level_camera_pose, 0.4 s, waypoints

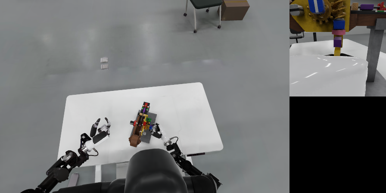R 12 1104 383, -96 -3 29, 29 0 96, 10, tips -56 137 182, -63 167 193, -55 135 143, -77 133 138, -98 136 136. L -243 813 331, 1 -58 82, 88 40 27, 24, tips 25 135 191, 30 178 202, 30 137 150, 52 135 148, 72 138 148. Camera 1229, -2 87 50, 100 2 0
R503776346404497529529500596010t500500500i500500500m500500500r500500500l500500500 L439703333501442582588540527024t500500500i500500500m500500500r500500500l500500500

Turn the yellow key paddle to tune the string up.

R502776345405497531531500595047t499498501i498506502 L439703333501442582588540526026i500499500
